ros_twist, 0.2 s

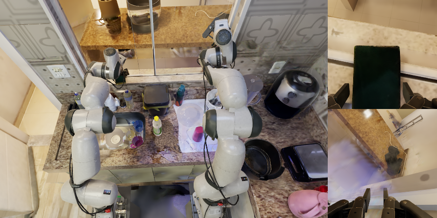R 827 -439 738, 78 -27 -56, 31 -62 73, 27. L 811 254 426, 29 6 -95, 20 -98 0, 89. Camera -153 -37 1456, 54 -2 -84, -6 -100 -1

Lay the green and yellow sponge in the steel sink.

right_twist: {linear: {x: 0.000, y: 0.000, z: 0.000}, angular: {x: 0.00, y: 0.00, z: 0.00}}
right_gripper: {position: 0.026}
left_twist: {linear: {x: 0.001, y: 0.000, z: -0.002}, angular: {x: 0.00, y: 0.00, z: 0.00}}
left_gripper: {position: 0.085}
